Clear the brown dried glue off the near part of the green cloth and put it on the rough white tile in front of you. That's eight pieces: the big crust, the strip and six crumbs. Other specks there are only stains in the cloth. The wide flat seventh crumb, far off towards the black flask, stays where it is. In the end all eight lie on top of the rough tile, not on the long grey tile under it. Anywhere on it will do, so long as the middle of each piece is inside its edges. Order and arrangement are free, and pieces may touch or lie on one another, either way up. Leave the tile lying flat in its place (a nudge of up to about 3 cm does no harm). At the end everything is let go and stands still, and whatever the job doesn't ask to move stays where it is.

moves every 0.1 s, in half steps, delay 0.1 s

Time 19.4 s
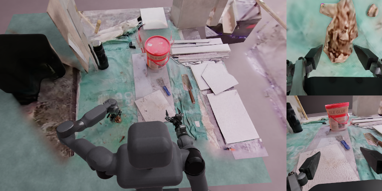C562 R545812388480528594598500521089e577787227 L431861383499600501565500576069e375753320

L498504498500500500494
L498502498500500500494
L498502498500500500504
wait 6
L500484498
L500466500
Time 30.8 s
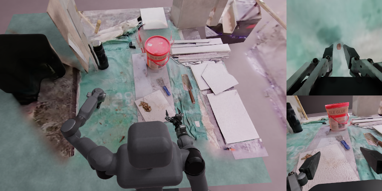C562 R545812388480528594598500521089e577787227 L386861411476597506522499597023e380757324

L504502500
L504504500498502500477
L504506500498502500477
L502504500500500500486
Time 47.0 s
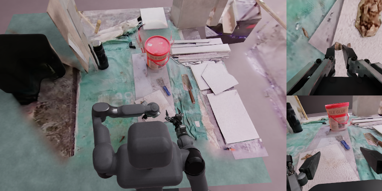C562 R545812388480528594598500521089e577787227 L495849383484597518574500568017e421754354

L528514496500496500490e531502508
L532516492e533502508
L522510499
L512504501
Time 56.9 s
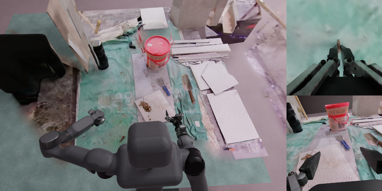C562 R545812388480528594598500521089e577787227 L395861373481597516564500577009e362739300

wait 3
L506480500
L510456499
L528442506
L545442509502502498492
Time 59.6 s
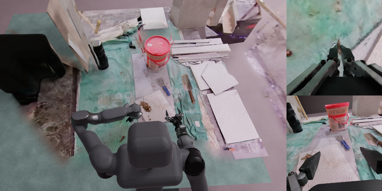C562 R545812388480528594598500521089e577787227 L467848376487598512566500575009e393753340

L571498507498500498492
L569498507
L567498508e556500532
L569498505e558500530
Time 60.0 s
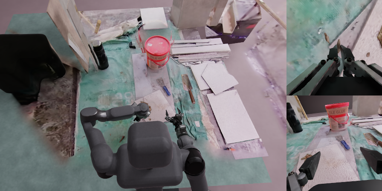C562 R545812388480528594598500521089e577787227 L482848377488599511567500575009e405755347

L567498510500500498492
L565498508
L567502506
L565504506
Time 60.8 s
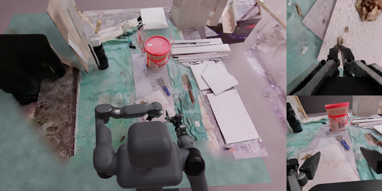C562 R545812388480528594598500521089e577787227 L505850378489599510567500574009e425758353

L524512502
L512508503
L506510504
L504512502
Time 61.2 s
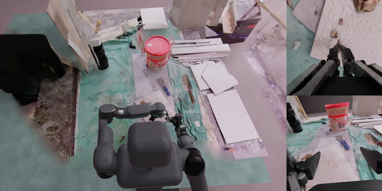C562 R545812388480528594598500521089e577787227 L510852379490599510567499574009e430760354

L506514500
L506512502
L506512502
L504512502
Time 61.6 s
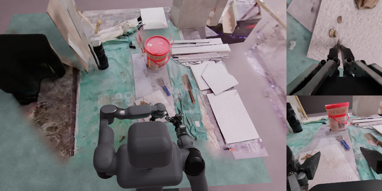C562 R545812388480528594598500521089e577787227 L511855379490599510567499574009e431762353

L502506500
hold
hold
hold
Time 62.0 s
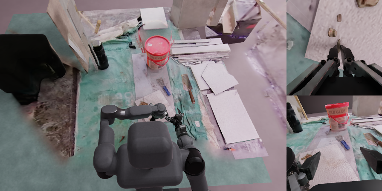C562 R545812388480528594598500521089e577787227 L511856379490599510567500574009e432762353

L500498502500500500515
L500496500498500500515
L490478499498498500512
L482462499
L464462496502496498500
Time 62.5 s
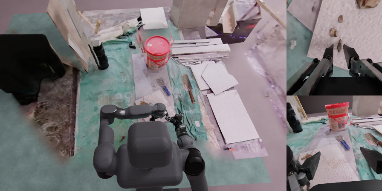C562 R545812388480528594598500521089e577787227 L510854378489599509567500575022e430761353

L447468490500494498500
L437478486498494500500
L439484488500494500500
L437494486500494500500
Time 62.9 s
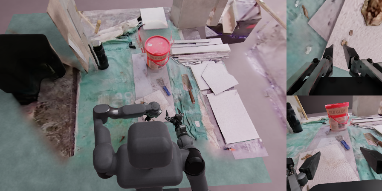C562 R545812388480528594598500521089e577787227 L499849377489599509563500578023e420758352

L437498484500494500500
L437506486500494498500
L443514484500494498500
L463510486
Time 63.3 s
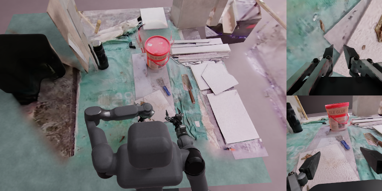C562 R545812388480528594598500521089e577787227 L486849375489599509559499581023e408757348

L473512490498498500500
L471516492
L469516492498496500500
L475512492
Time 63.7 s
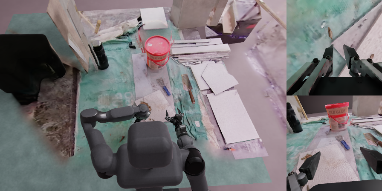C562 R545812388480528594598500521089e577787227 L480852374489599508557500582023e403758344

L485508493
L487508493
L488510495
L486510495
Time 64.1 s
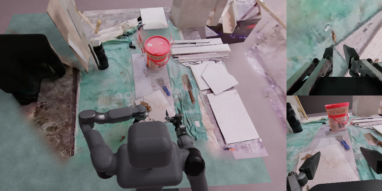C562 R545812388480528594598500521089e577787227 L477854373489599508556500583023e400758342

L486510495
L486510495500498500500
L488508495
L494504494
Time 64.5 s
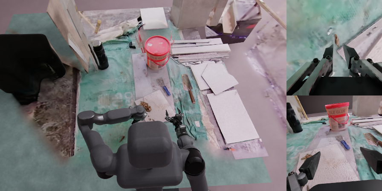C562 R545812388480528594598500521089e577787227 L474855373489599508556500583023e398759341

L498502496
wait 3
L490502503
L484504507
L488510505
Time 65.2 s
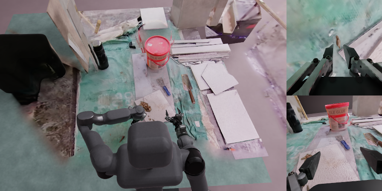C562 R545812388480528594598500521089e577787227 L473856373489599508556500583023e397759340

L496514502
L498510500
L498510502
L500514502
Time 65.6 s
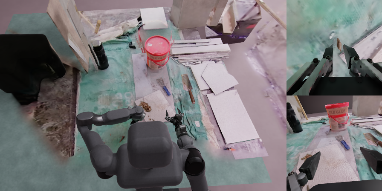C562 R545812388480528594598500521089e577787227 L472858373489599508556500583023e397759339

L500512500
L500506500
L500504502
L502506502
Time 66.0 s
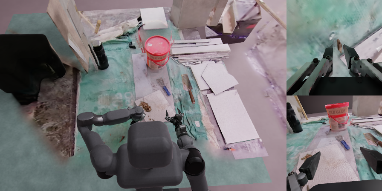C562 R545812388480528594598500521089e577787227 L472860373489599508556500583023e397760339

L502506500
L502506500
L500506500
L500504502
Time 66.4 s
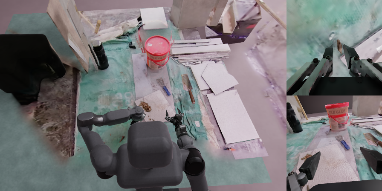C562 R545812388480528594598500521089e577787227 L472860373489599508556500583023e397761339

L500504502
L500504502
L500504502
L500504502
L500504502
L500504502
L500504502
L500504500500500500477
L500506500500500500477
L500504500500500502486
L500502500500500500491
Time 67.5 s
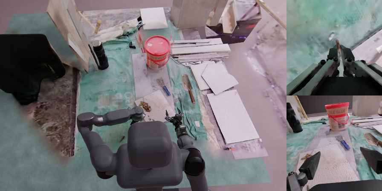C562 R545812388480528594598500521089e577787227 L472861373489599508556500583010e397761339

L500502500500500500491
L500502500500500500491
hold
L500484500
L498468498
L512450505
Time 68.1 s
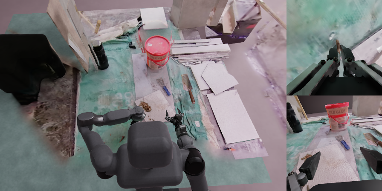C562 R545812388480528594598500521089e577787227 L472859373489599508556500583010e398760340

L529440514
L552448525
L560462528
L562480530
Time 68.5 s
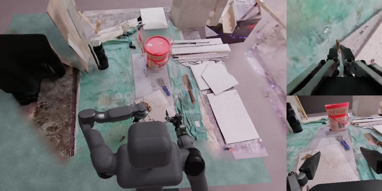C562 R545812388480528594598500521089e577787227 L478850375489599508556500583010e402757344

L562488534
L562494532
L562494534
L562498532
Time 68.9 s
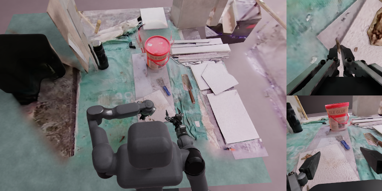C562 R545812388480528594598500521089e577787227 L491849381489599508556500583010e414757350

L558502530
L535502520
L527508516
L529514514
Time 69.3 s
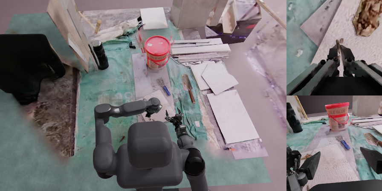C562 R545812388480528594598500521089e577787227 L501850386489599508556500583010e424758353

L531514512
L523510510
L513506507
L508506505
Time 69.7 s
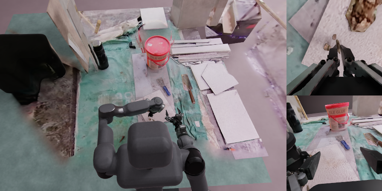C562 R545812388480528594598500521089e577787227 L506853388489599508556500583009e430760354

L508510503
L510510503e512516493
L508512503
L508512499
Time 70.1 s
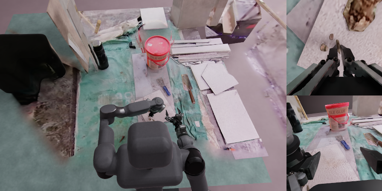C562 R545812388480528594598500521089e577787227 L507855389488599508556500583009e432762353

L508508501
L506502502
L504498502
L502498502
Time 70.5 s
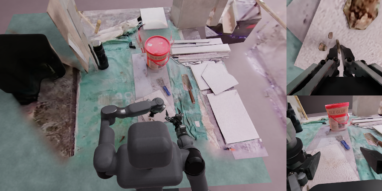C562 R545812388480528594598500521089e577787227 L508857389489599508556500583009e433763352

L504498502
L504496502
L502498502
hold
hold
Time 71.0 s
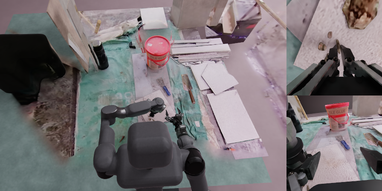C562 R545812388480528594598500521089e577787227 L508857389489599508556500583009e433763353

L500496500500500500515
L500494500500500500515
L490478495500500500512
L481462487
L462460478500502502500
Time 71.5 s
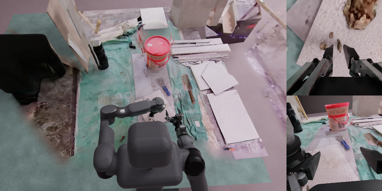C562 R545812388480528594598500521089e577787227 L507854388489599508556500583023e431762353

L452466469
L441482464
L439492460500504502500
L439498456
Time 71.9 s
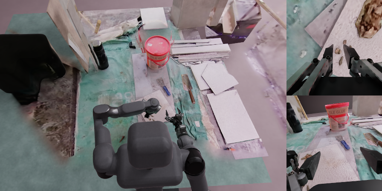C562 R545812388480528594598500521089e577787227 L497848383488599508556500583023e420759352

L441498458502504502500
L439500458
L439500458500504502500
L439500458
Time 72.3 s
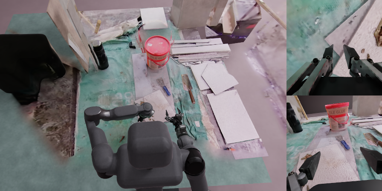C562 R545812388480528594598500521089e577787227 L484848376487599510558500582023e407757347

L441500458500504502500
L441502458e444476474
L441502456500504500500e444474470
L437498458
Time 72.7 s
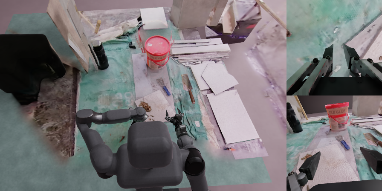C562 R545812388480528594598500521089e577787227 L472848368486598510559500581023e396754341

L439500458500504502500
L439500458
L439500456500504502500
L439500456
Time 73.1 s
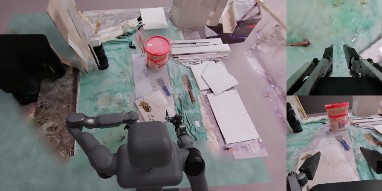C562 R545812388480528594598500521089e577787227 L459848361485598512561500579023e384750333

L441500456500504502500
L441502456
L441502454
L441502454500504502500
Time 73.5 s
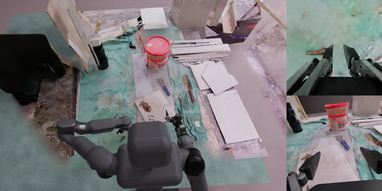C562 R545812388480528594598500521089e577787227 L446848354484598513562500578023e374746322

L441500456
L443500452
L439500456500502502500
L441502456
